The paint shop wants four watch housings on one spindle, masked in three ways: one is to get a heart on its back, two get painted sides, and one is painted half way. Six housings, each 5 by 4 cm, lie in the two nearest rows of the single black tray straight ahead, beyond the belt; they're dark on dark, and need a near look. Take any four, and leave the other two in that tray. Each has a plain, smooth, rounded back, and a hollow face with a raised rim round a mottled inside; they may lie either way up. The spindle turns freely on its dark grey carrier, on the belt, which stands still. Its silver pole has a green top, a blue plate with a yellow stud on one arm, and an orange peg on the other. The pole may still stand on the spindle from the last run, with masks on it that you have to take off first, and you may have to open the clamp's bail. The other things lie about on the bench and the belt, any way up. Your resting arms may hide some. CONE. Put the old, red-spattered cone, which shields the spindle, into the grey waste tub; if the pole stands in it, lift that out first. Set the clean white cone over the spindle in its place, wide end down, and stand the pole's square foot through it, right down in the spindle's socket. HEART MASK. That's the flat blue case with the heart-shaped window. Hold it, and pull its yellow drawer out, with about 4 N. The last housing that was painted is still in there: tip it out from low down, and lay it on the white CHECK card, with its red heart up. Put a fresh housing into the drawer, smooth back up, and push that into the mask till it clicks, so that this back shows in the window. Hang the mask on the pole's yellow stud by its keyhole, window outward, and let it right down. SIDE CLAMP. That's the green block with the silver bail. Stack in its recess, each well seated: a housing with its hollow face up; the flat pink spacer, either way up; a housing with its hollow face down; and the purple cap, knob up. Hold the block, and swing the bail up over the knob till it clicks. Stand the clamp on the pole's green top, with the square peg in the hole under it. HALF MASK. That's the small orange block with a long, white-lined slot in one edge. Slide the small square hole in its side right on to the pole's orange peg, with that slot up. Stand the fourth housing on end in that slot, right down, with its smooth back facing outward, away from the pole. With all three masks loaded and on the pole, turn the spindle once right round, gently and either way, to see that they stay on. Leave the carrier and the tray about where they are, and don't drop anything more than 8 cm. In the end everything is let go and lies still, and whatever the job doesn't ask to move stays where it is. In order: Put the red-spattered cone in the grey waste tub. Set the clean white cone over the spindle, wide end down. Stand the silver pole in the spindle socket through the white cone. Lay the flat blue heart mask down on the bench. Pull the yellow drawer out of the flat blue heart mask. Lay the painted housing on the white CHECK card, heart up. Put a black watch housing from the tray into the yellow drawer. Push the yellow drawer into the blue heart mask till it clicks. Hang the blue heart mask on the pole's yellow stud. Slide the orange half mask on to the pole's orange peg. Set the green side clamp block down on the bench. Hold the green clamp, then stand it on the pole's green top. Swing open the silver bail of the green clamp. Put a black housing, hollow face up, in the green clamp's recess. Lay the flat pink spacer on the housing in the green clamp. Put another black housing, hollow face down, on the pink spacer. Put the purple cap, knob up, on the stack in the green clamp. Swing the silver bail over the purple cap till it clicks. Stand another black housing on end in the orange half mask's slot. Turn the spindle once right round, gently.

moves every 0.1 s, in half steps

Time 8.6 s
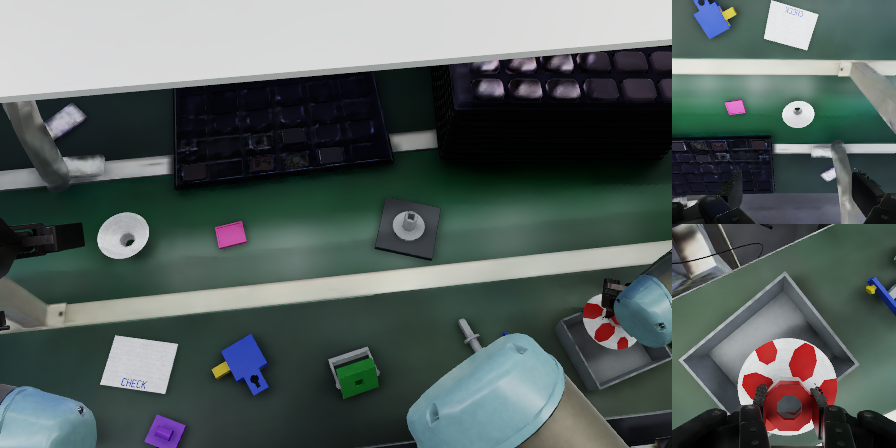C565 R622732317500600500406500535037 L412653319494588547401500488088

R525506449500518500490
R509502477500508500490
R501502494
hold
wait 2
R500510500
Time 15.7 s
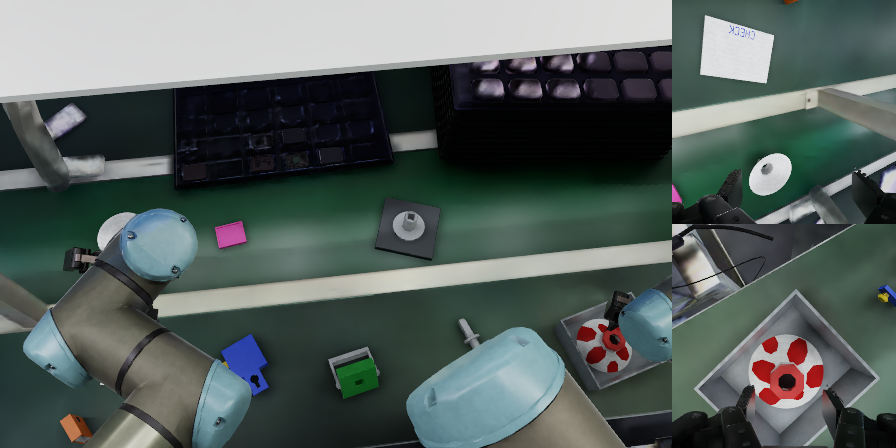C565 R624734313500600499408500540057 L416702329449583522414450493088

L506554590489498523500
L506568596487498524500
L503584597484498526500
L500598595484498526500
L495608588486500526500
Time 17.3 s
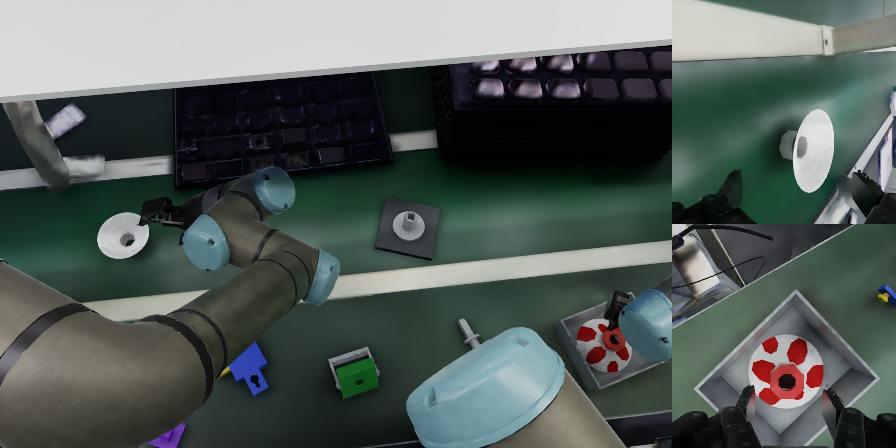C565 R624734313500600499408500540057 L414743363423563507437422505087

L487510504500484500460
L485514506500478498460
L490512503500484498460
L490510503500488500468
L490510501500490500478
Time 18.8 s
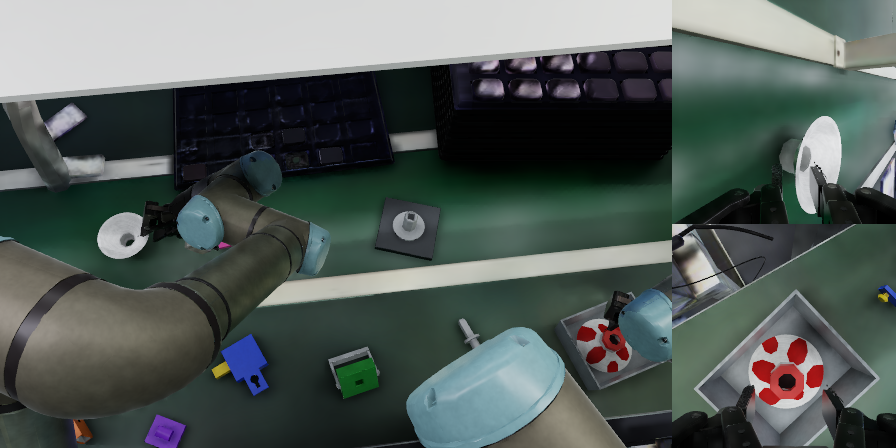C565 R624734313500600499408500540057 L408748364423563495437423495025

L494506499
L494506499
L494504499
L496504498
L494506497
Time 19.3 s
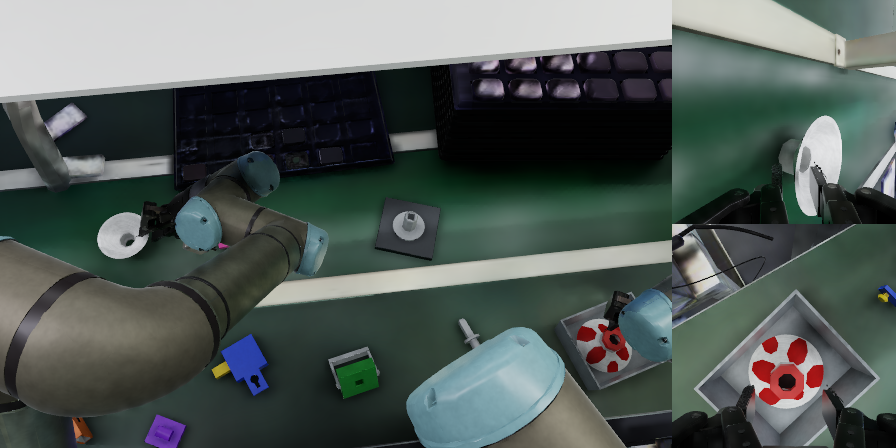C565 R624734313500600499408500540057 L407749364423563495437423495025

L496506498
L494506499
L496506499
L494506499
L496504498
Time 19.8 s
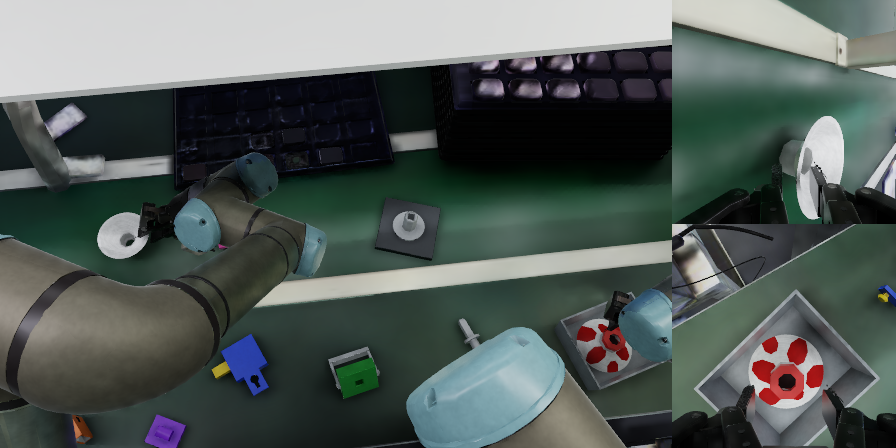C565 R624734313500600499408500540057 L406749364423563495437423495025

L496502498
hold
hold
hold
L500502500500498500475
L500502500500498500475
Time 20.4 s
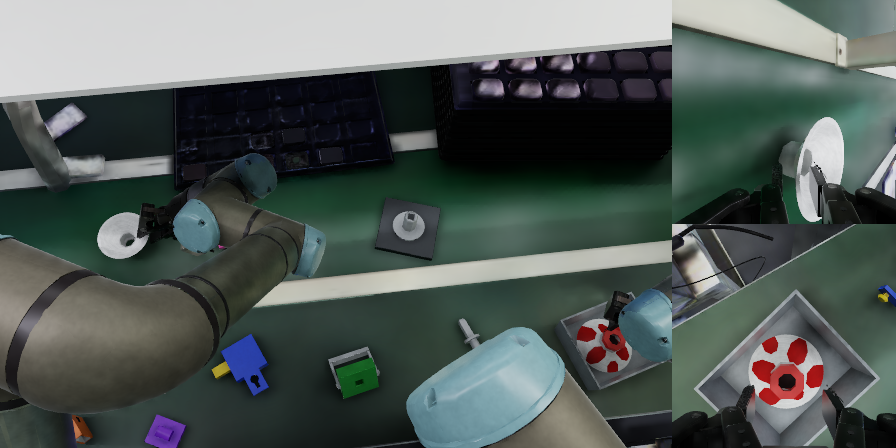C565 R624734313500600499408500540057 L406750364423563495437423495017

L500500500500498500476
L500500500500500500491
hold
L500498500
L500474500
L500450500
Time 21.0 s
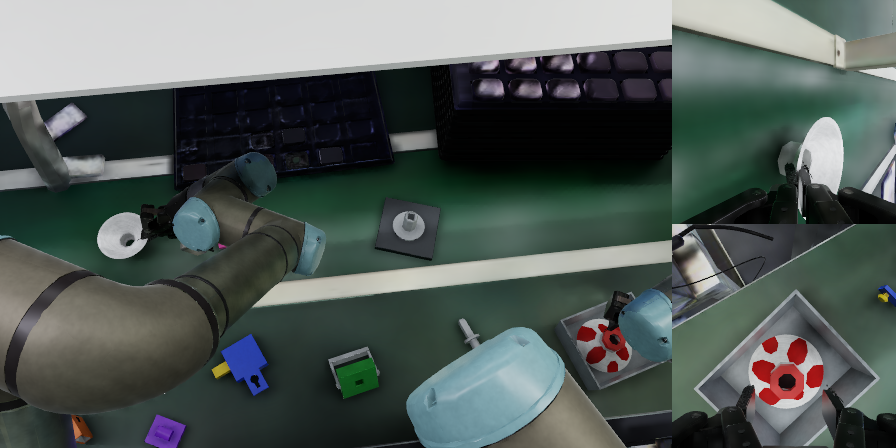C565 R624734313500600499408500540057 L406748364423563494437422495004

L502430500
L502430500
L502454500
L502480502
hold
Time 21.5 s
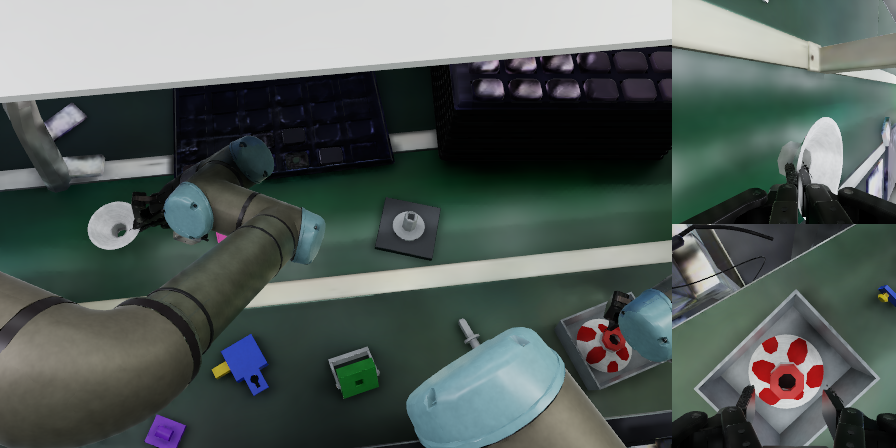C565 R624734313500600499408500540057 L406737364423563494437422495004

hold
L506498499502498496496
L520494488512492485496
L542488473524484471496
L564482458536478456496
L589474451544472443496
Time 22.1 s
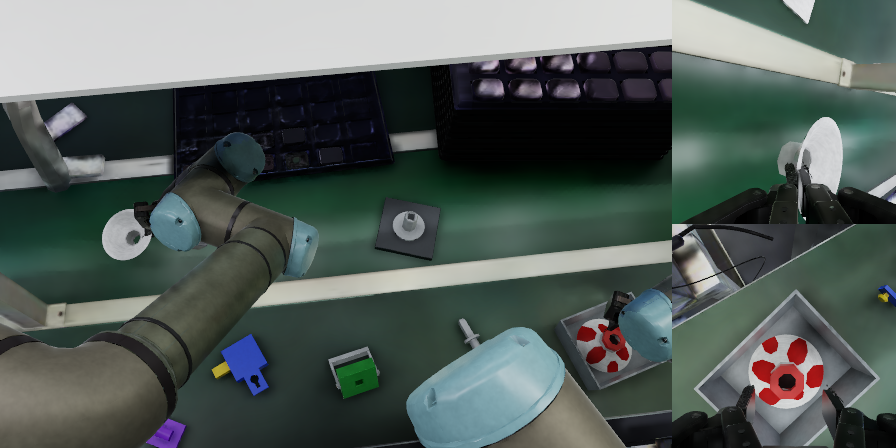C565 R624734313500600499408500540057 L414735359437578498425439476004

L612462448549470432496
L632448447549470422496
L647430442548474413496
L654412435544478407496
L653396427540486406496
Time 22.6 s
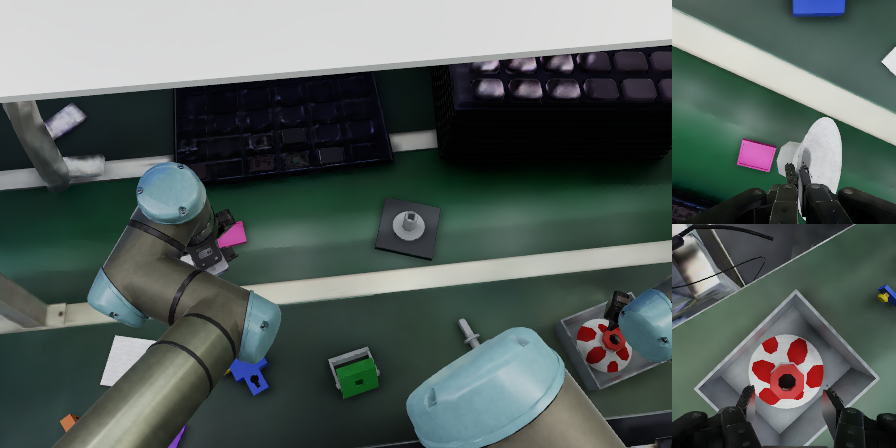C565 R624734313500600499408500540057 L446720346496597525416510447004

L644386418534492410496
L626384412529500417496
L605388407522504426496
L582402412518508440496
L558424427512508455496
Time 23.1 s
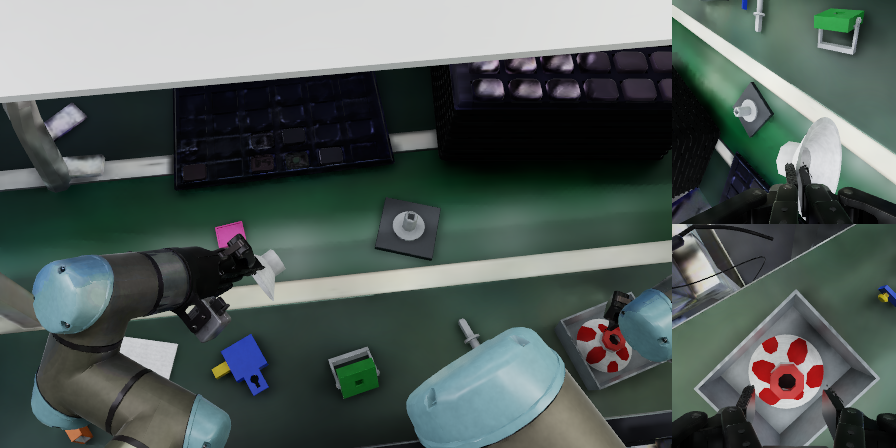C565 R624734313500600499408500540057 L471696326550576542438565455004

L534456452508506473496
L513482477504504488496
L503498494
hold
hold
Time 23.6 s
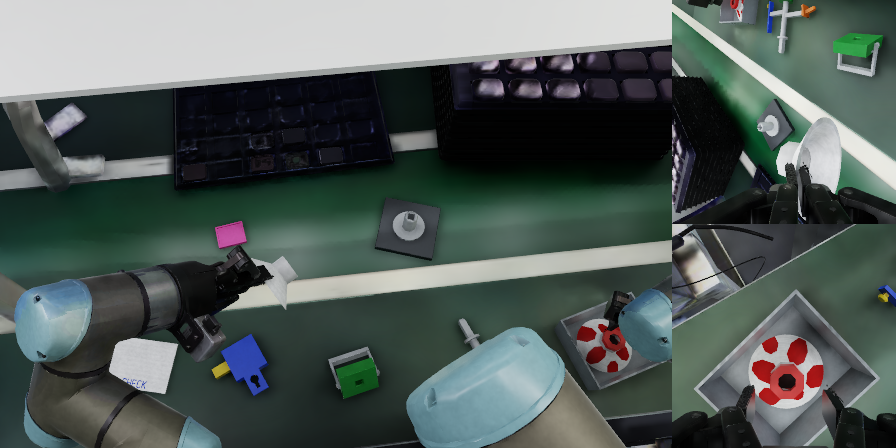C565 R624734313500600499408500540057 L474692322557570542443571459004

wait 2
R493500505
R476504517501500508500
R447506533500500518500
R419508550498502530500
R389506560493502537500
R362502565490504545500
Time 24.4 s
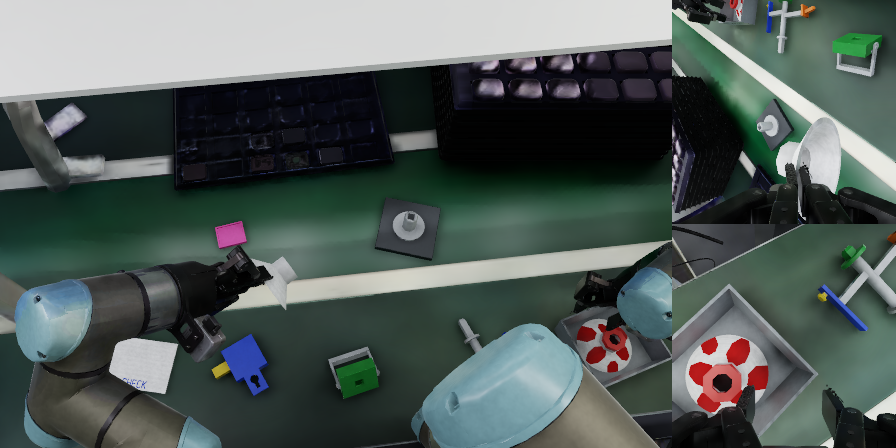C565 R607736322480598497411483542057 L474692322557571542443571459004

R336494563483506550500
R317484559475510553500
R302472549465510554500
R293460538457512553500
R289446525447512550500
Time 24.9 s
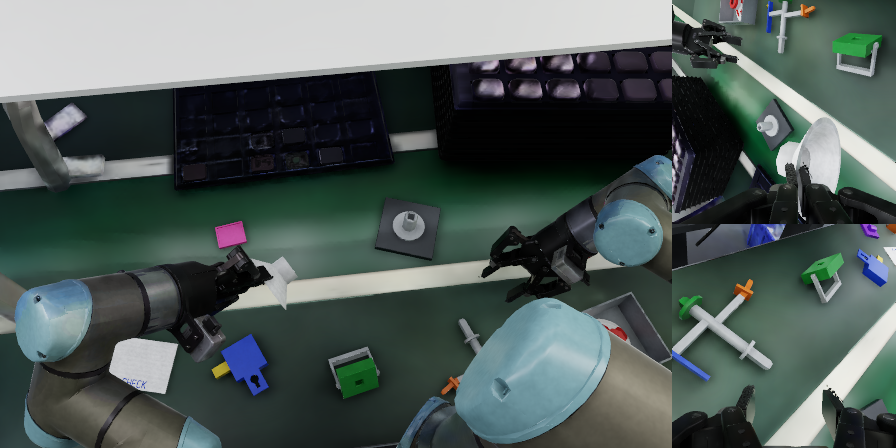C565 R564730333441578478427461556057 L474692322557571542443571459004

R290436517440514545500
R295428508433512538500
R306426501427512531500
R317426494424510522500
R332430492426508515500
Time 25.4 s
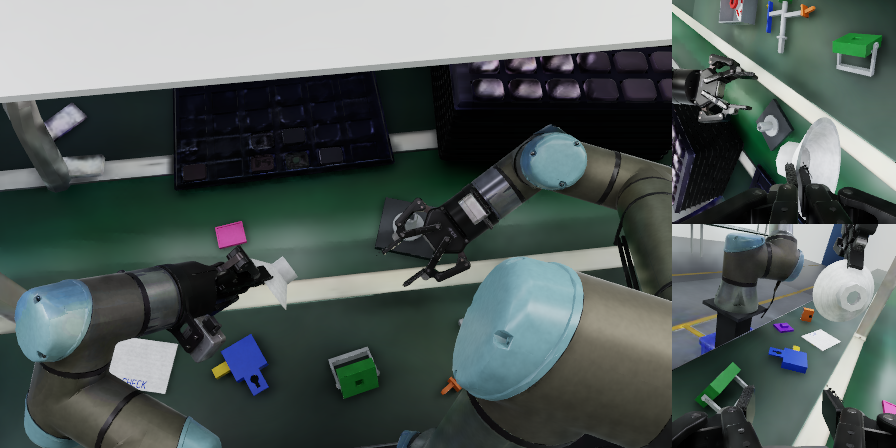C565 R519714334422539452442482580057 L474692322557571542443571459004

R346436492428506509500
R364444492435504504500
R384454493444502499500
R406464492454500496500
R430474493464500495500
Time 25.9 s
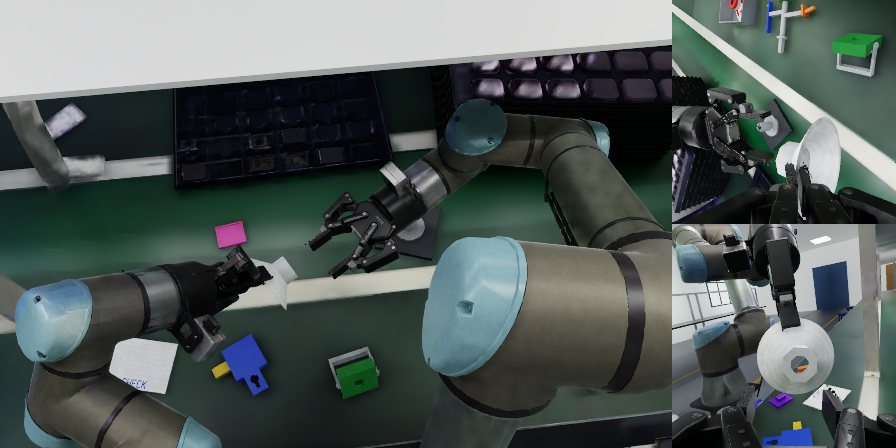C565 R492703332420513442445520581057 L474692322557571542443571459004

R456484496478500497500
R480494499490500499500
R494500501
hold
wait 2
R492498497502498500500
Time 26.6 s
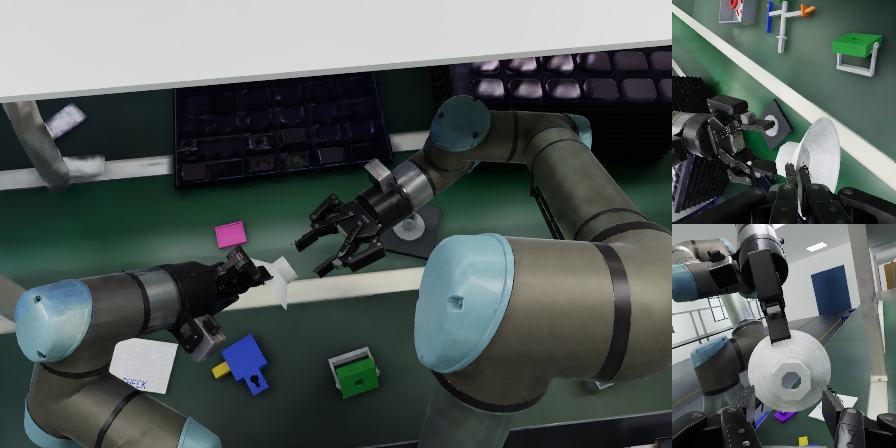C565 R488701331420510441445526579057 L474692322557571542443571459004

R486494496506498499500
R483492494508498499500
R488492496506500499500
R489496494504500501500
R491498495
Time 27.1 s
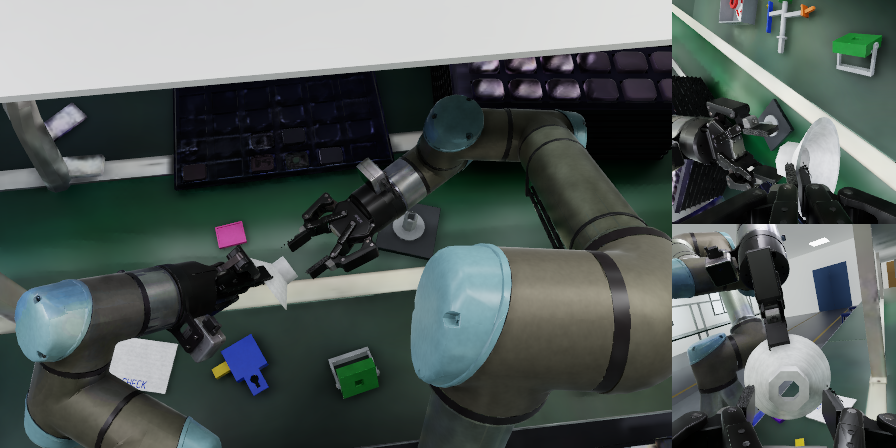C565 R485700331420512441444523580057 L474692322557571542443571459004

R491498495
R493498495
R493498495502500500500
R493498495
R493500493
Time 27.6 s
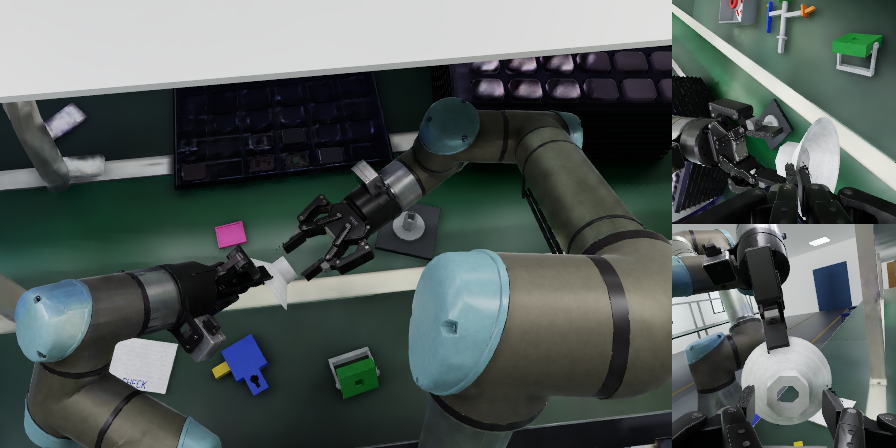C565 R483700330420513441444522580057 L474692322557571542443571459004

R493500493
R493500493
R495500495
R495500495
R495500495
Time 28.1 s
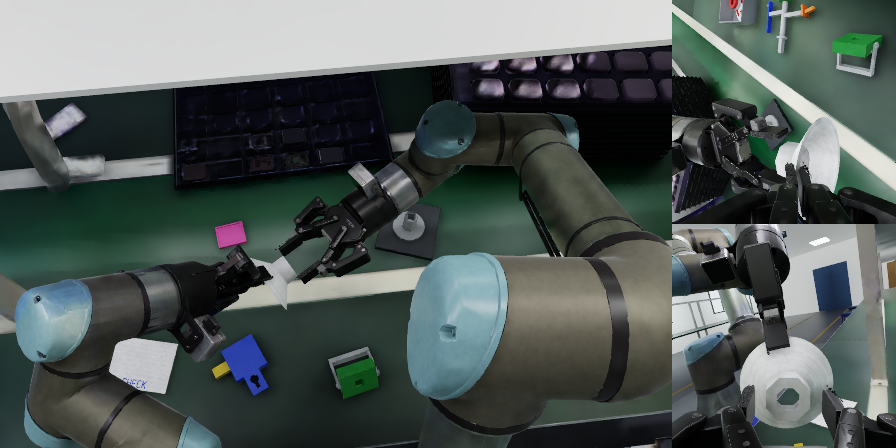C565 R482700329420513441444522580057 L474692322557571542443571459004

R495500495
R495500495
R495500495
R495500495
R497500496
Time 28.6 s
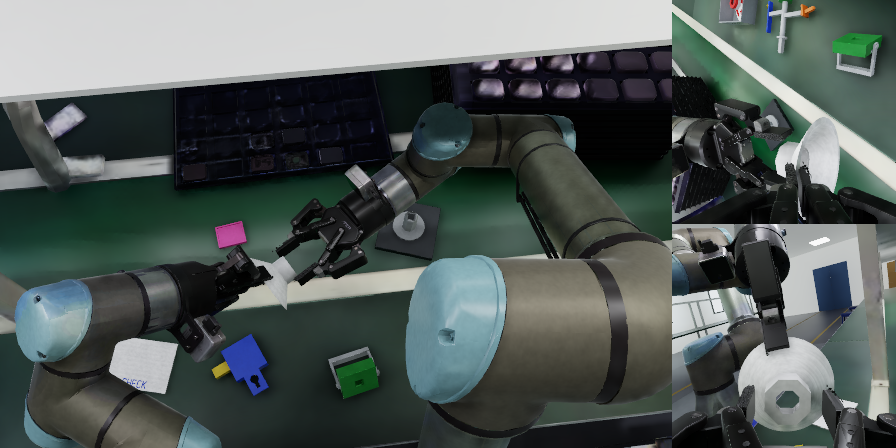C565 R481701328420513441444522580057 L474692322557571542443571459004

R497500496
R495498493
R495500493
R495500495
hold
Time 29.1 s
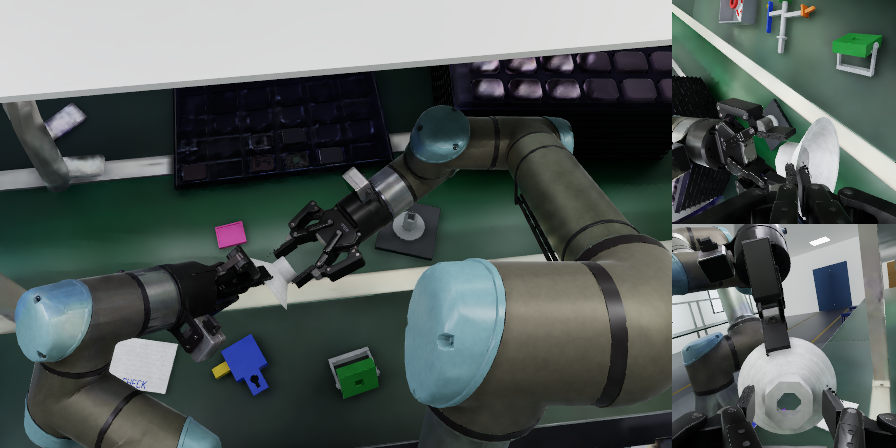C565 R480701327420513441444522580057 L474692322557571542443571459004

hold
hold
hold
R500498498502500500472
R500498498502500500472
R500500500500500500472
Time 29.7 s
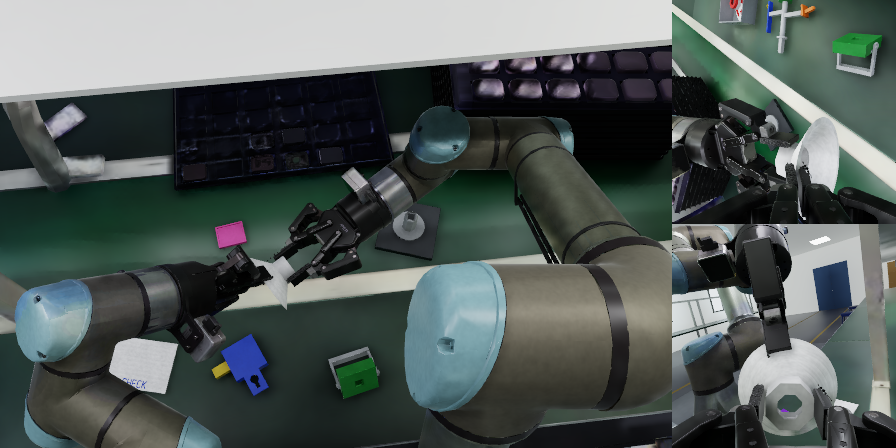C565 R479701327420513441444521580040 L474692322557571542443571459004

R500502500500500500486
R500502500500500500492
R500500500500500500492
R500500500500500500492
hold
L500498500500500500525
L500498500500500500525
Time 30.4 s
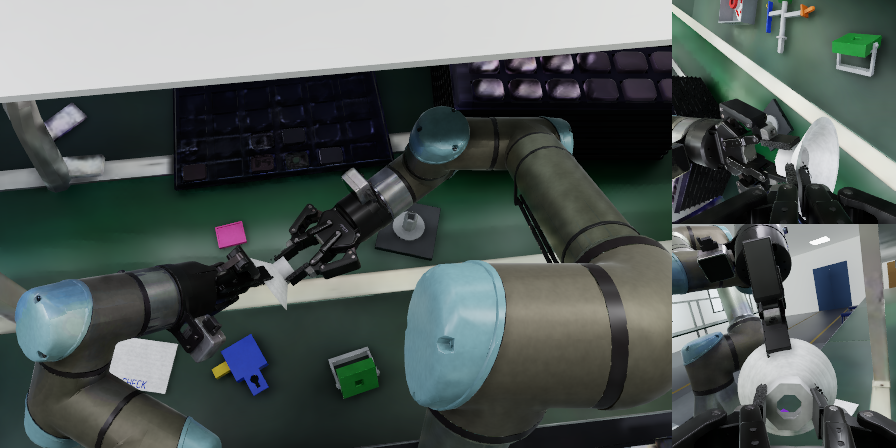C565 R479701327420513441444522580037 L474692322557571542443571458010

L500498500500500500525
L500498500500500500514
L481476488
L463454473
L469460476
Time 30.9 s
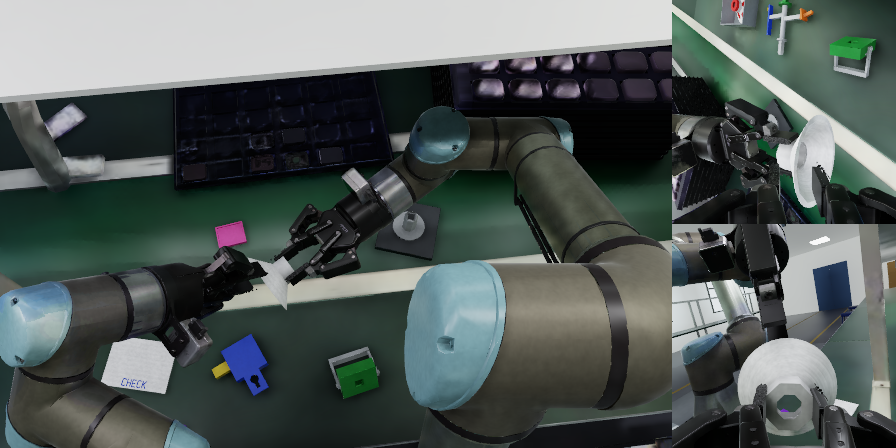C565 R479701327420513441444522580037 L470687319557571542443571458029

L487484488
hold
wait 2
R504504501502498498490
R510512497510492497490
R523526493523486497490
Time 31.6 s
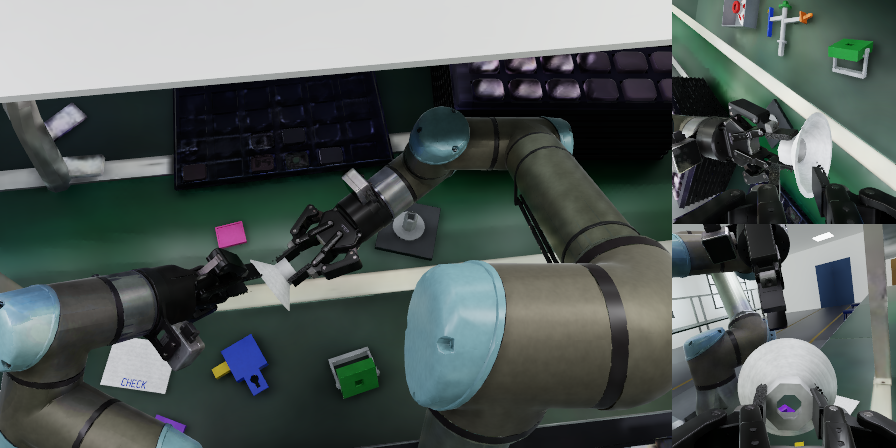C565 R481702327422516439442519579037 L470686318557571542443571458029

R533540492537478497490
R547556494545474494490
R560568506554468491490
R570576517558466487490
R580582537565462482490
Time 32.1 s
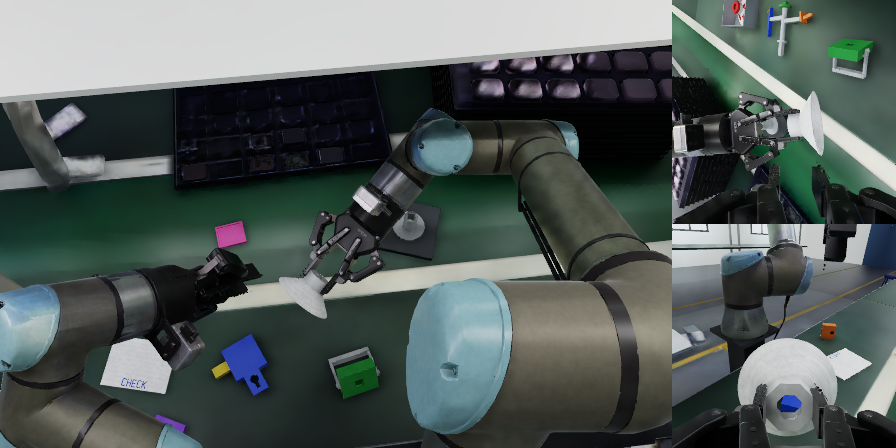C565 R493716328439546435425495566037 L470686318557571542443571458029

R590582554568464477490
R597574575570464473490
R601560592569466469490
R603544606567470466490
R602526612565474464490
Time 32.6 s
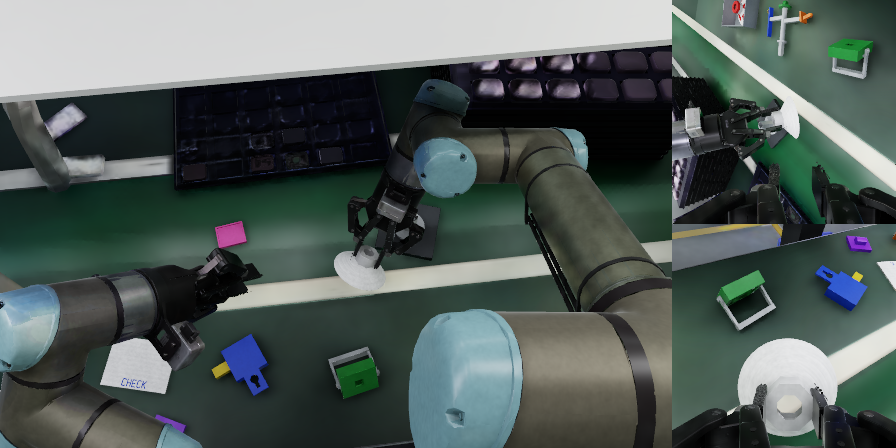C565 R515731347470586459408486537037 L470686318557571542443571458029

R596508613561478466490
R591492609555482467490
R580480597546488470490
R566474579538492475490
R549474557529496480490
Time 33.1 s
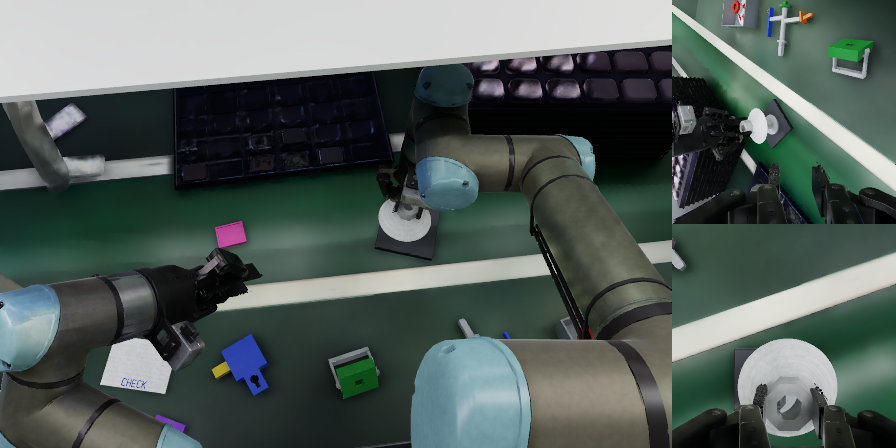C565 R533728369496600494403498523037 L470686318557571542443571458029

R532482534518496488490
R514492514509498495490
R503498504
hold
hold
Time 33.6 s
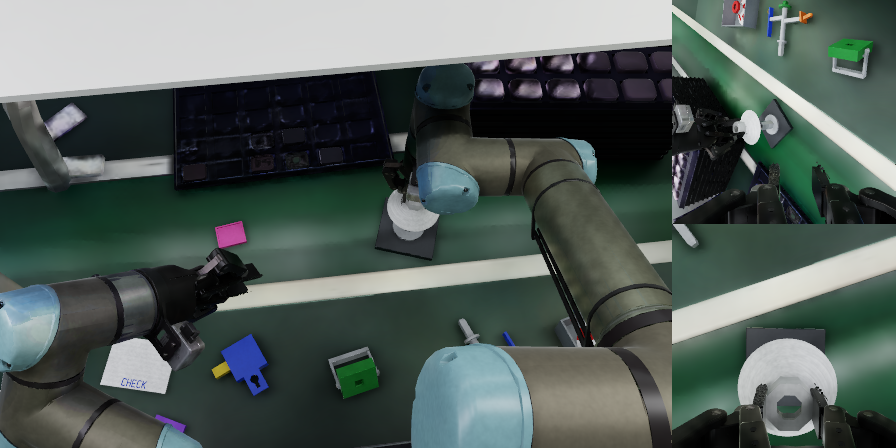C565 R536727372500600499402500522037 L470686318557571542443571458029

hold
R502506502
R500514502
R500522500
R500526498
R500526498
R500526500
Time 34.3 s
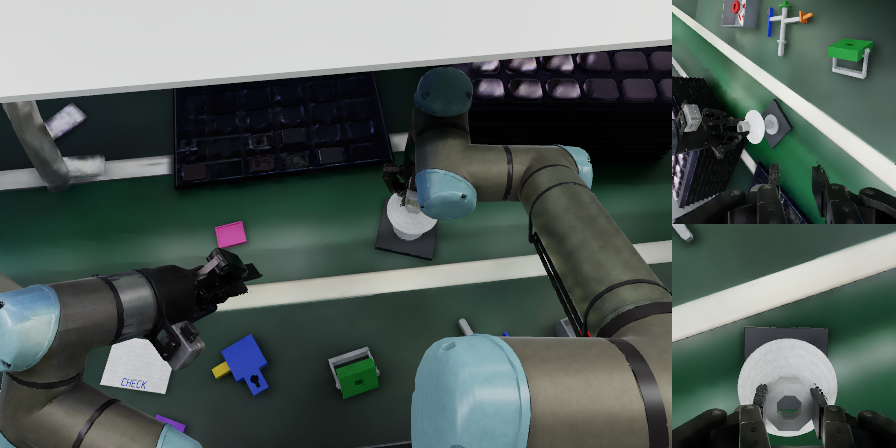C565 R536731372500600500402500522037 L470686318557571542443571458029

R500526500498500500490
R500526500
R500524498
R500524498
R500516498
